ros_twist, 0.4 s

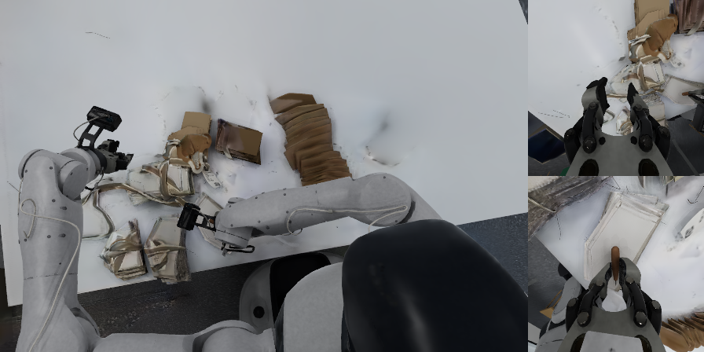R 276 264 40, 8 26 -96, 89 -45 -5, 12. L 486 474 184, 36 -21 -91, -49 -87 1, 32. Camera 199 152 1072, 19 -3 -98, -17 -99 0

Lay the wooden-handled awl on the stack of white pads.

right_twist: {linear: {x: -0.002, y: 0.001, z: -0.004}, angular: {x: -0.01, y: -0.01, z: 0.01}}
right_gripper: {position: 0.030}
left_twist: {linear: {x: 0.000, y: 0.000, z: 0.000}, angular: {x: 0.00, y: 0.00, z: 0.00}}
left_gripper: {position: 0.032}
